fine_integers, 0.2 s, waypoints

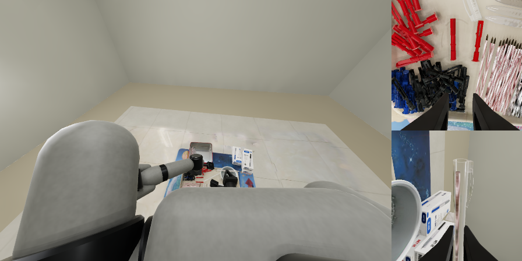R 359 -131 148, 95 -6 -31, 31 0 95, 8. L 374 61 93, -5 -1 -100, -100 -3 5, 20. Base. Camera 66 61 808, 70 0 -71, 1 -100 0
35928,-13115,14813,14503,13969,9959,823,37443,6053,9324,22298,-21575,-505,1973,0,0,0

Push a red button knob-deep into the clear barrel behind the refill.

35927,-13130,14810,14503,13969,9955,373,37466,5963,7445,22334,-21566,-534,1927,0,0,-5
